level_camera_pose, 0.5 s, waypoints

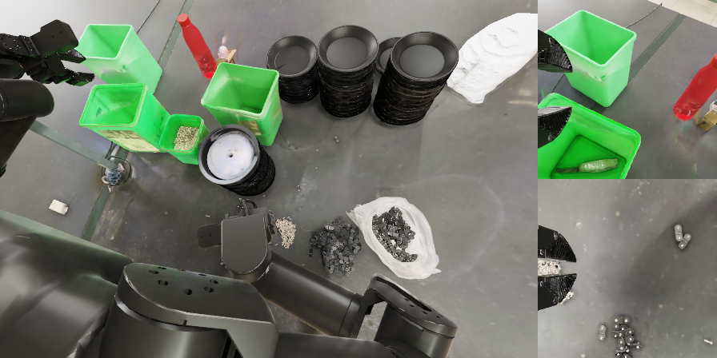R -148 783 110, -5 100 3, -16 -4 99, 12. L -605 519 539, -5 82 57, 30 56 -77, 38. Camera 857, -17 93 33, 98 18 0
R463696277495600503484496599012 L349630385495582557530556423038

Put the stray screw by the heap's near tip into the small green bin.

R469700274497600502485497599014 L349630385494582557530556423039
